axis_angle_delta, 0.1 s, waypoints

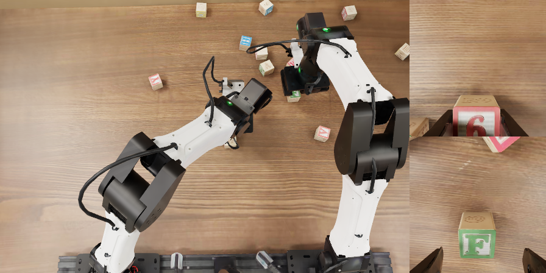R 441 -214 48, 3 0 -100, 10 -100 0, 63. L 372 -31 33, 40 -2 -92, -2 -100 2, 29. Camera 41 26 898, 31 1 -95, -2 -100 -2

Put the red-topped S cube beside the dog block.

right position: 0.1 0.3 -2.5; rotation: 0.01 0.97 -0.25 2.4; gripper: 5.9
left position: 0.8 0.6 -0.5; rotation: 0.50 -0.48 0.72 2.9; gripper: 0.0
